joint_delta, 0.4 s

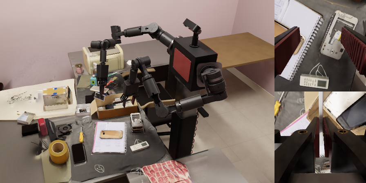R joints -39 42 65 -91 80 82 101, 573 -166 181, 21 41 -89, -74 -53 -42, 5. L joints 15 90 -65 -83 -54 117 2, 440 67 216, 5 -24 -97, -99 -16 -1, 59. Camera 869 1408 1282, -29 -77 -56, -94 35 0

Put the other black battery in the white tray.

R554602479647307515731495 L500500500500500500500501
